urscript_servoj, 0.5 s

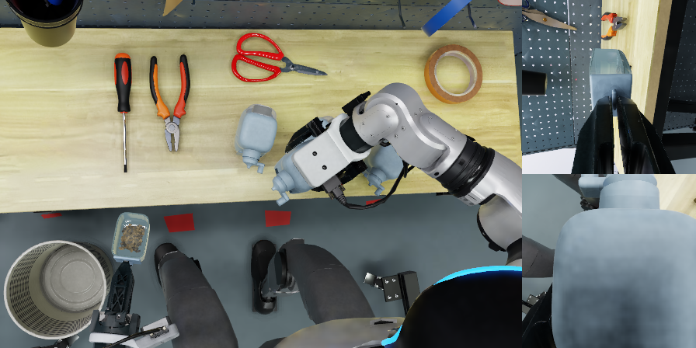R joints -69 -32 59 12 4 13 76, 231 8 153, -31 40 -86, 81 58 -1, 60. L joints 30 34 -4 26 70 -23 60, 88 252 83, 96 -13 -24, -25 -7 -96, 4. Camera 148 202 876, 10 -18 -98, 0 -98 18
servoj([-1.2036, -0.5548, 1.0374, 0.2096, 0.0720, 0.2283, 1.3272]) # right
rq_move(68) # right
servoj([0.5220, 0.5967, -0.0756, 0.4558, 1.2212, -0.4101, 1.0390]) # left
rq_move(244) # left

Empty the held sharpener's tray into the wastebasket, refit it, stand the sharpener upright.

rq_move(194) # right
servoj([0.5247, 0.4682, 0.0211, 0.5821, 1.0420, -0.3310, 0.9186]) # left
rq_move(255) # left
